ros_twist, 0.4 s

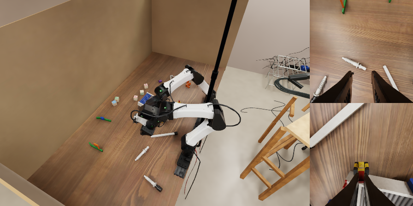R 248 103 75, -2 -2 -100, 100 1 -2, 9. L 259 330 202, 50 8 -86, 16 -99 0, 28. Camera -65 832 1046, 31 -62 -72, -90 -44 0

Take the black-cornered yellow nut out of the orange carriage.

right_twist: {linear: {x: -0.004, y: 0.019, z: -0.048}, angular: {x: 0.00, y: 0.01, z: 0.04}}
right_gripper: {position: 0.000}
left_twist: {linear: {x: 0.000, y: 0.000, z: 0.000}, angular: {x: 0.00, y: 0.00, z: 0.00}}
left_gripper: {position: 0.029}
